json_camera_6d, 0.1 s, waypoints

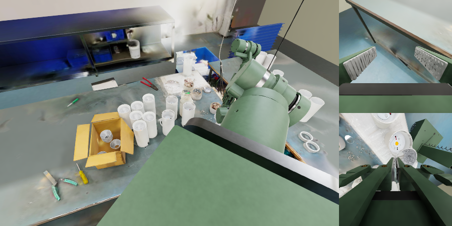R 289 -6 904, -25 79 56, -14 54 -83, 3. L -691 625 511, -61 17 77, 53 -63 56, 85. Base. Head -58 48. Camera 904, 0 -67 -74
{"right": {"position": [0.289, -0.006, 0.904], "rotation": [0.959, 0.284, 0.026, -0.138, 0.544, -0.827], "gripper": 0.003}, "left": {"position": [-0.691, 0.625, 0.511], "rotation": [-0.588, -0.754, -0.293, 0.533, -0.633, 0.561], "gripper": 0.085}, "base": [0.000, 0.000, 0.000], "head": [-1.011, 0.838]}

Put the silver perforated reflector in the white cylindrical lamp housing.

{"right": {"position": [0.309, -0.001, 0.911], "rotation": [0.957, 0.290, 0.020, -0.147, 0.543, -0.827], "gripper": 0.000}, "left": {"position": [-0.691, 0.625, 0.511], "rotation": [-0.588, -0.754, -0.293, 0.533, -0.634, 0.561], "gripper": 0.085}, "base": [0.000, 0.000, -0.001], "head": [-1.000, 0.836]}
